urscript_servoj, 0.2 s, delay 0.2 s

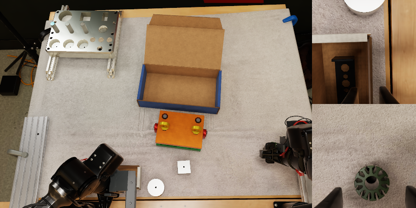R joints 11 44 -22 51 5 11, 175 -264 78, 37 0 -93, -2 -100 -1, 58. L joints -38 46 -24 68 8 50, 80 191 75, -1 -18 -98, -100 1 1, 18. Camera 11 33 853, 37 6 -93, 0 -100 -7
servoj([0.1862, 0.7649, -0.3755, 0.8940, 0.0804, 0.2000]) # right
rq_move(107) # right
servoj([-0.6707, 0.7978, -0.4249, 1.1874, 0.1436, 0.8727]) # left
rq_move(208) # left

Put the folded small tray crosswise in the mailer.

rq_move(106) # right
servoj([-0.6716, 0.7917, -0.4237, 1.1964, 0.1376, 0.8732]) # left
rq_move(209) # left
